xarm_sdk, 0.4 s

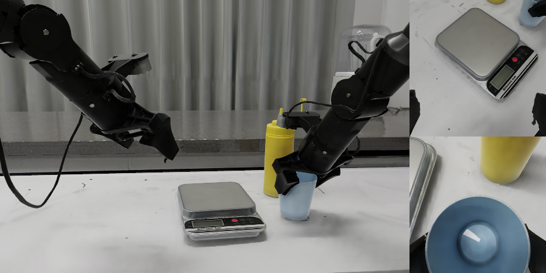R 303 -185 67, 54 20 -82, 34 -94 0, 72. L 209 91 170, 52 -48 -71, -68 -73 0, 98. Camera -285 19 291, 98 -4 -21, -4 -100 0
right.set_servo_cartesian([302.6, -185.3, 67.1, 179.9, -35.3, 20.2])
right.set_gripper_position(622)
left.set_servo_cartesian([209.0, 90.7, 170.1, -179.9, -44.6, -42.9])
left.set_gripper_position(841)

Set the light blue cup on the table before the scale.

right.set_servo_cartesian([302.5, -185.4, 64.3, 180.0, -35.0, 20.2])
right.set_gripper_position(570)
left.set_servo_cartesian([209.0, 90.9, 169.8, -179.9, -44.5, -42.9])
left.set_gripper_position(850)
